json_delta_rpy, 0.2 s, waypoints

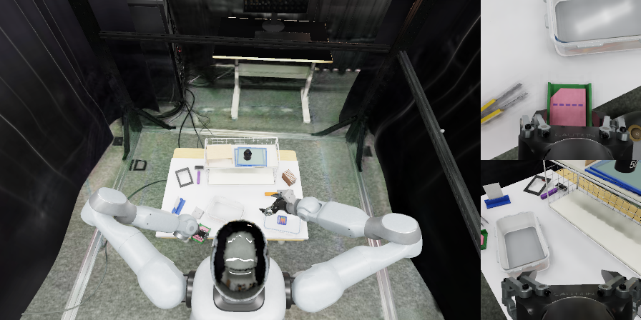R 460 -128 160, 44 53 -72, 77 -64 0, 98. L 345 200 17, 22 -10 -97, -45 -89 -1, 68. Camera -140 5 1406, 57 0 -82, 1 -100 1

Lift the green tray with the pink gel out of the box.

{"right": {"position": {"x": -0.4, "y": -0.8, "z": -0.3}}, "left": {"position": {"x": 1.1, "y": -0.3, "z": -0.8}, "rotation": {"roll": 0.1, "pitch": -0.1, "yaw": -0.1}, "grip": 0.82}}
